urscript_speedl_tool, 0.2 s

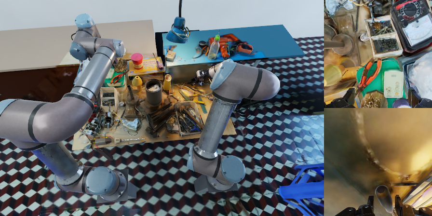R 221 984 800, -64 75 17, -26 0 -97, 38. L -336 737 730, 2 99 13, -98 0 18, 87. Camera 1006, -1 86 50, 100 1 0

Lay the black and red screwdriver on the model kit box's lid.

speedl(in_tool([0.000, 0.000, 0.011, 0.00, 0.00, 0.00]), a=5) # right
rq_move(144) # right
speedl(in_tool([0.000, 0.000, 0.000, 0.00, 0.00, 0.00]), a=5) # left
rq_move(0) # left
